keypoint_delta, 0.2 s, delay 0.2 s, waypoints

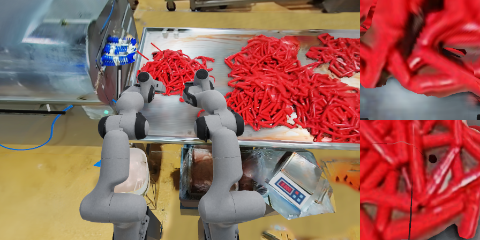R 110 1169 972, 1 92 39, 100 -1 0, 0. L -217 1179 962, 4 93 38, 99 1 -12, 78. Camera 1242, -2 85 52, 100 2 0

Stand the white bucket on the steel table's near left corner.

R502498496499499500499499500 L500499495502501498502502501
